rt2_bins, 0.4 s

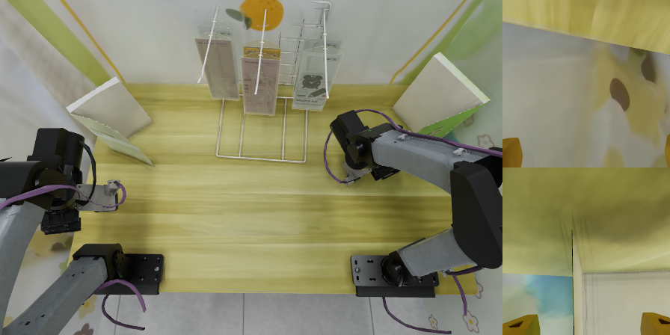R 282 -348 54, 27 -69 -67, 93 37 -1, 47. L 130 411 154, 6 47 -88, -98 -14 -14, 69. Camera 3 0 749, 33 2 -94, 1 -100 -2

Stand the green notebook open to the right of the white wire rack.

0 121 146 132 128 128 145 63 128 128 128 128 128 128 63
